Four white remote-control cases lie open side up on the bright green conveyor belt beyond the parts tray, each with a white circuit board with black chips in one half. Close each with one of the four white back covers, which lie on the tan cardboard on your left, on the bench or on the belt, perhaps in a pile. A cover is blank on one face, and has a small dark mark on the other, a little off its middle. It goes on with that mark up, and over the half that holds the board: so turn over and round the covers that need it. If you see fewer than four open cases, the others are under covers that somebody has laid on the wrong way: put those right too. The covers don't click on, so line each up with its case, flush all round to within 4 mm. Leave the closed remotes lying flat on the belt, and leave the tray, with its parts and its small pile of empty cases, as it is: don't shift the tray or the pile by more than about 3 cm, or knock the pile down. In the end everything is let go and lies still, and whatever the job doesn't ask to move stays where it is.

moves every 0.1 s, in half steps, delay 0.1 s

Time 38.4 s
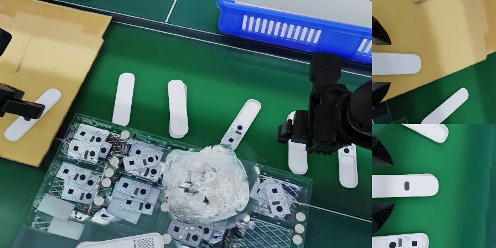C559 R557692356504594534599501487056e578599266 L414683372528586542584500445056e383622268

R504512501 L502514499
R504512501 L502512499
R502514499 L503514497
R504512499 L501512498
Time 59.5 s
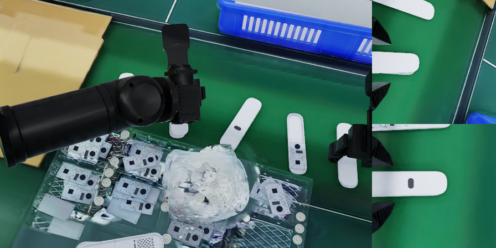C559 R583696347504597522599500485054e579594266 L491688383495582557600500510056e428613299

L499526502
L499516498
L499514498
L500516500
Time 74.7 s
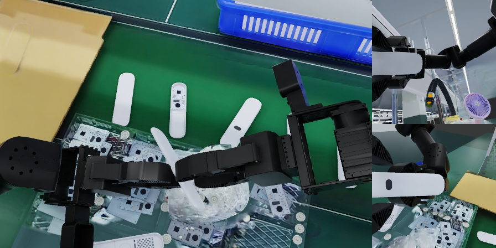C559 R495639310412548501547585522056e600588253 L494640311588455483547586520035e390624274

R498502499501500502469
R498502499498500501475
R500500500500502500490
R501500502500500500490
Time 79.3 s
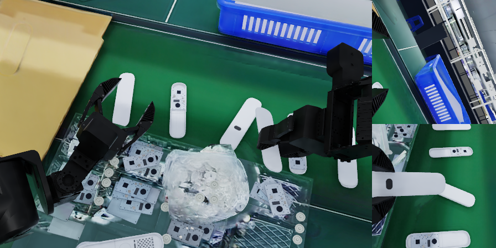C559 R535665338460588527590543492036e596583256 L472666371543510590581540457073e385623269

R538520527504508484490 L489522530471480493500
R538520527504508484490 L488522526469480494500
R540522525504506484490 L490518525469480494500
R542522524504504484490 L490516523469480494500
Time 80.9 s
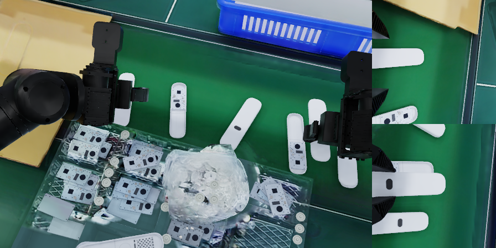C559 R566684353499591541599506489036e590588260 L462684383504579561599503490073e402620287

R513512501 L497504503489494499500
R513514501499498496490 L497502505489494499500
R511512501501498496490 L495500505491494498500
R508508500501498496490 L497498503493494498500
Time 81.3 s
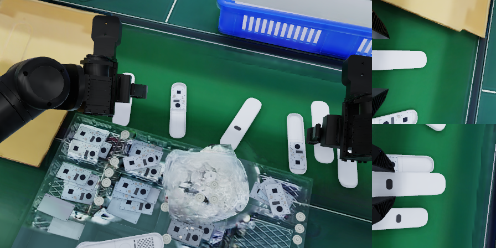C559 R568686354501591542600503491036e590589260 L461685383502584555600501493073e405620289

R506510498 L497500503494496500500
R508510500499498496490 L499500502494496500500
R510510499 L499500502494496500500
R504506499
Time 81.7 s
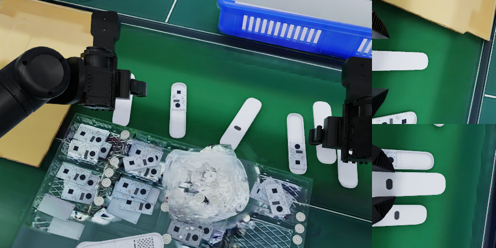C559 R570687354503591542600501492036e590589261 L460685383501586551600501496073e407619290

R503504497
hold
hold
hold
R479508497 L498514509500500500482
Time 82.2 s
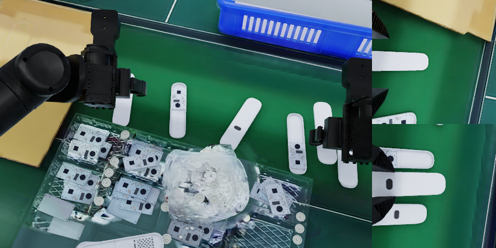C559 R570688354503591542600501492036e589589261 L460685383501587550600501497073e408619291

R456512497 L496530516500500500483
R443518496 L493540514500500500486
R446520498500498500490 L495542512500500500494
R460522498 L496538507
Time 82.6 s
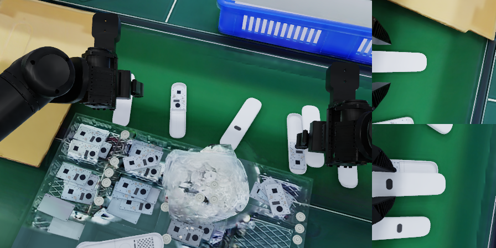C559 R563690353504591541600500492036e587591262 L460690386502586550600500497057e410620291

R468524498 L497534503
R485522500 L498526501
R492518502 L498522499
R499512502 L500516500
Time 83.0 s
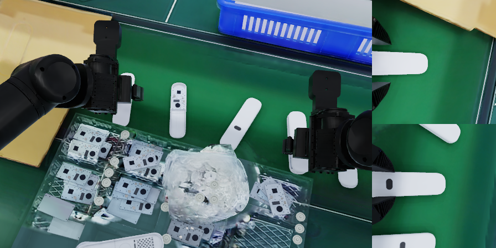C559 R558695353503591541600500493036e585594263 L459695387502586550600500497057e412621292

R498510501 L498514499
R500506500 L499510498
L499506498
L500504500
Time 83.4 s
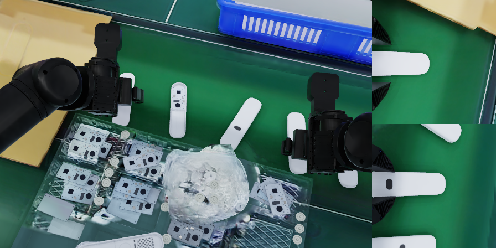C559 R558696353503591541600500492036e584595264 L459697387502586550600500497057e412621292

L500504500
hold
hold
R500502500500500500520 L500502500500500500469
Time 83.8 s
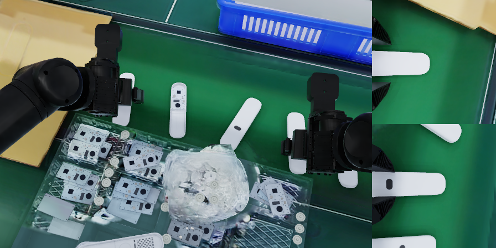C559 R557697353503591541600500492036e584595264 L459697387502587550600500497057e413621292

R501500502500500500520 L500502500500500500469
R501500502500500500517 L500500500500500500476
R500500500500500500507 L500500500500500500490
L499500498500500500490
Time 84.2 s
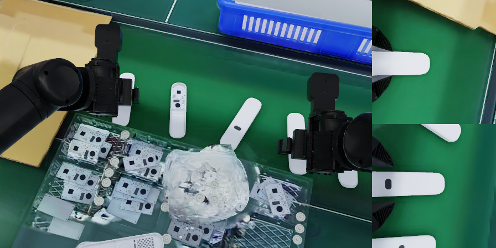C559 R558697353503591542600500492053e584595264 L459698387502587550600500497036e413621292

L499500498500500500490
hold
hold
R498480499500500500519
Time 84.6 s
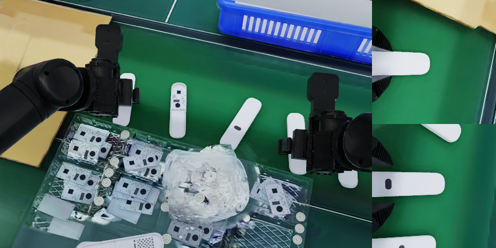C559 R558697353503591542600500492054e584595264 L460698387502586550600500497036e413621292

R493460498500500500519
R485440500500500500515
R479438499502498501506
R481452499
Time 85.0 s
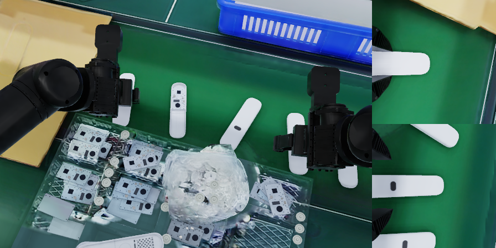C559 R556690351504591541600499493072e586591263 L459698387502586550600500497036e413621292

R485464498
R481468499
R484470500
R486476502
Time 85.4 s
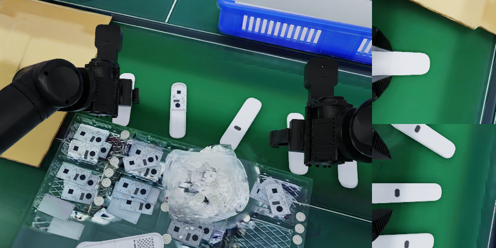C559 R552684350503591541600500493072e587588262 L459698387502586550600500497036e412621292

R490480501
R490482501
R492482502
R495484503
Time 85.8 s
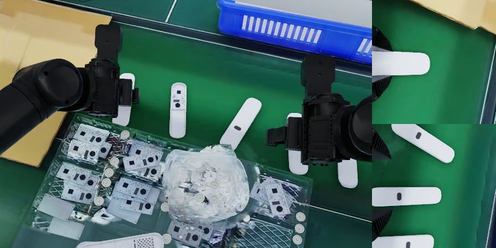C559 R550681350503591541600500494072e588586262 L459698387502586550600500497036e412621292

R495484503
R494484502
R494486502
R497490503
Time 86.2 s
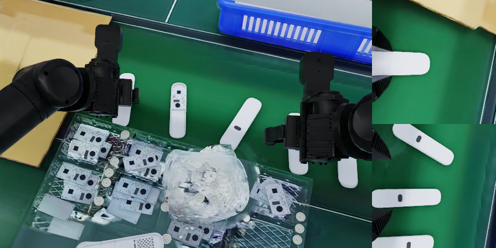C559 R549679349503591541600500494072e588585262 L459698387502586550600500497036e412621292

R499492504
R499492504
R499494504
R501496504
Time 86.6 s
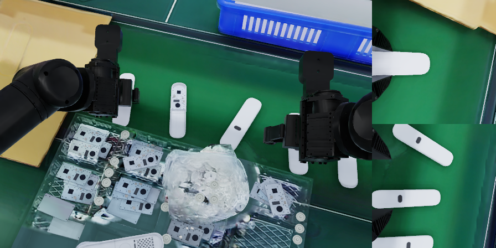C559 R549679349503591541600500493072e588585262 L459698387502586550600500497036e412621292

hold
hold
R493488498502502506500 L500474500
R486476493505504511500 L501446502
R479466489506504515500 L508440508503506487490
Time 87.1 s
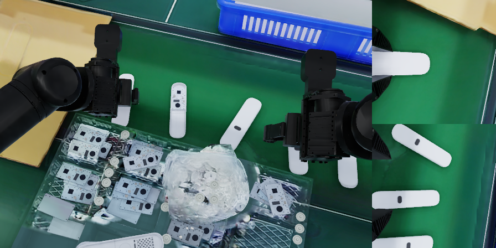C559 R549677349501591542600503492072e589585261 L459695386501587549600500497035e411621291

R471464485507502517500 L515450510506512476490
R469456483509504520500 L515458502505514472490
R466454482510504522500 L524456496504516468490
R466452480511504524500 L531452492505516465490
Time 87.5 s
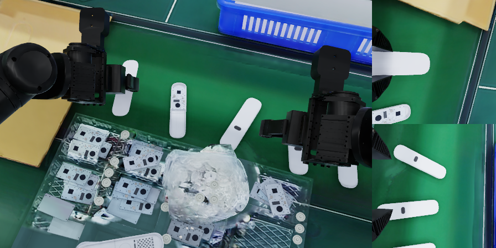C559 R544669347491587548598516489072e596584255 L463685387521583551598483488036e405617290

R463450479511504524500 L530454490504514468490
R465452476511506524500 L537454482501514467490
R463456477511504524500 L538454478501514467490
R467462476511504524500 L536456472501512467490
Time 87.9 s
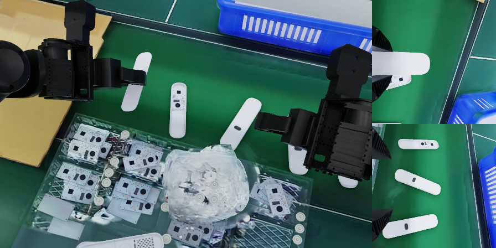C559 R537658343479580556593534487072e604584248 L470676384546574549589460477036e398616286

R469462475511504526500 L538456465499512465490
R471466475511504526500 L539458459499512465490
R475470478511504524500 L537458459499510465490
R477474477511502524500 L542458454495510466490
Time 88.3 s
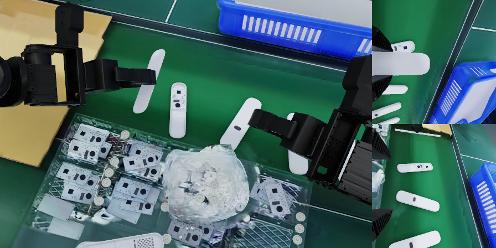C559 R532649339467570563585551488072e610586241 L478667377567560544573439471036e392616282

R482476478512502524500 L542458454495510466490
R490488484506502513500 L524474473499506480490
R488490485504502514500 L522476473497506480490
R486480487509504520500 L536460464494508470490
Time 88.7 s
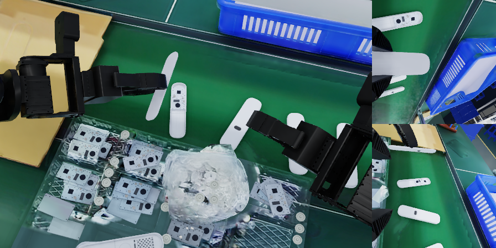C559 R529645336460561569577563490072e613589235 L485660369580546538558425469036e389617279

R492492486506502515500 L526472472494506479490
R490494484506500513500 L526472472495504481490
R488482485509502518500 L534458466495506472490
R492490486506502515500 L527470470496506478490
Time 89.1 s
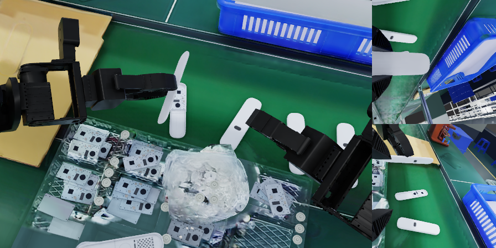C559 R527641334454551573569572493072e615592232 L491653362589532533542414470036e388618277

R490490486506502515500 L526470472494504479490
R490482484509504518500 L534456464492506471490
R490490484506502515500 L527468470494506479490
R490490484506500515500 L528470472494504479490
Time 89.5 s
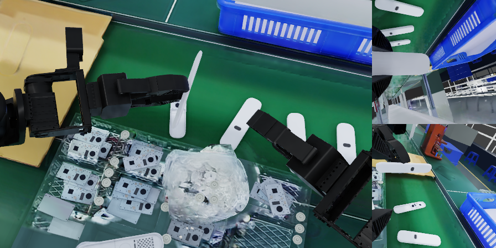C559 R525637332451541577560580496072e617595228 L497646356594518528525407473036e388620275

R492480484509502518500 L536454466492504471490
R494488485506502515500 L529468470492506479490
R492486484506502515500 L527468468492506479490
R493476481509504518500 L531454463490504472490
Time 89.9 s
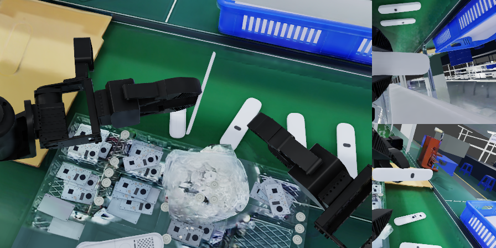C559 R524633329448531580551586500072e618597225 L503639350597504524509403477036e388622274

R493486483506502515500 L529468468492504479490
R493486483504502515500 L525472471493504481490
R495480483506502515500 L524464473494502477490
R493480481506502515500 L527466468492504477490
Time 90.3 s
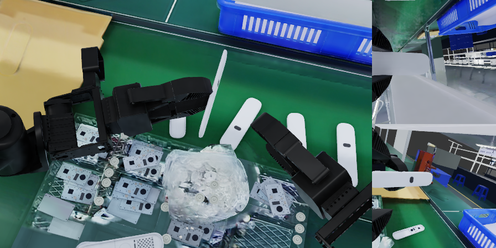C559 R523628327447520582541591504072e618599222 L508632344597489523493402483036e389625272

R497490488504500509500 L516480481494502487490
R497482482506500513500 L522468475495502481490
R498468476509504520500 L533450462490504470490
R495482483506502513500 L527468468492504479490
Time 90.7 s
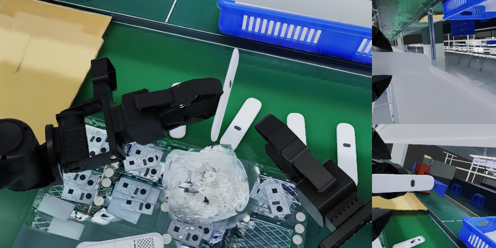C559 R523623324446510584531595509072e619601219 L513626339595477522479403488036e390628271

R496500491 L510490489498502492490
L499498502
hold
hold
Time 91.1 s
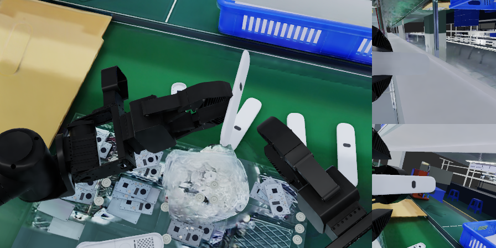C559 R523622322447507584528595510072e619602218 L515624336593471521473404491036e392631271

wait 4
R496502501 L503498510508496506490
R492502500499496498500 L507500517515492510490
R490502501498494499500 L509498525520488513490
R493500504499496498500 L511500526523488517490
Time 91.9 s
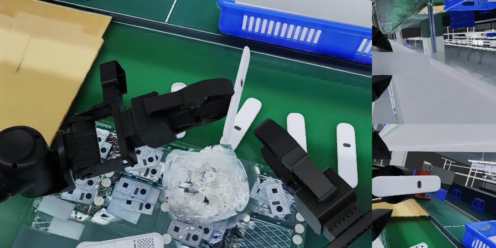C559 R521623321445508583528596509072e619602219 L515624338594475523478404483036e392630271

R491498504501496498500 L513500527525486518490
R488500503499494496500 L515500527528484519490
R488500503499494496500 L518502522530486519490
R488498503499494496500 L520504520530486519490
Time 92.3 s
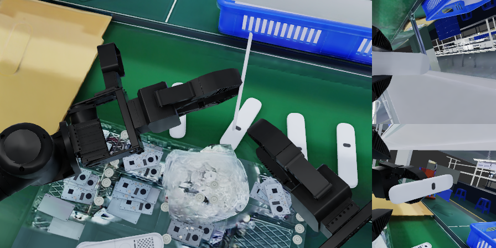C559 R520623322442510581529595510072e619601219 L518624345594483529494408462036e393630273

R486500502499494496500 L520504520528486519490
R488498503499494498500 L519504516527486518490
R488500503499492496500 L517504516529486517490
R488500503501492496500 L516506512528488519490
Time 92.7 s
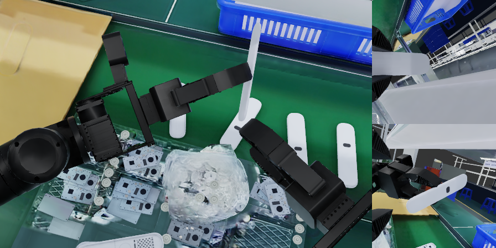C559 R517624322438512578531595510072e619600221 L521625349593489536512418443036e396631275

R486498504501492496500 L515504510528486519490
R486500504499492496500 L513502511529486517490
R488498503499492496500 L512506505529488517490
R488498503499492496500 L508506508529488517490
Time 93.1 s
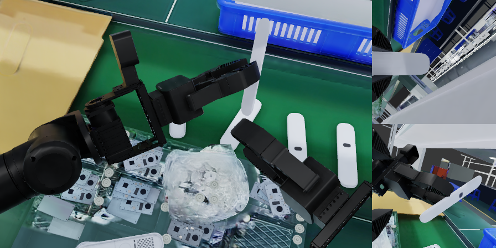C559 R514624322434514574533594511072e618599222 L523626352590493544529436429036e398631276

R488498503498492494500 L507504504529488517490
R488498503498492494500 L507506502529486517490
R490498501499492496500 L504506499529486517490
R490500501499492496500 L501508496529488517490
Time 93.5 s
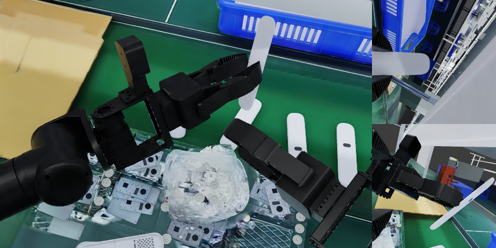C559 R512625322430518569535593512072e618597224 L524627354586494551544458421035e399632276

R490498503498492494500 L497506495531488517490
R490496503498492494500 L494508493531488517490
R492496502499492496500 L490508492531488515490
R492498500499492496500 L487510491531488515490
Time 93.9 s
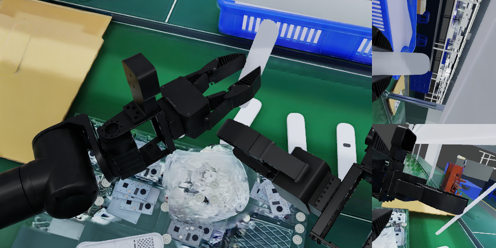C559 R510625321427521565537592512072e617596226 L523627354581491557556483419035e399632276

R492498502499492496500 L484512488531488517490
R492496500498492494500 L483512484531490515490
R492496502498492494500 L479510483531490515490
R492496502499492496500 L476514481531490515490
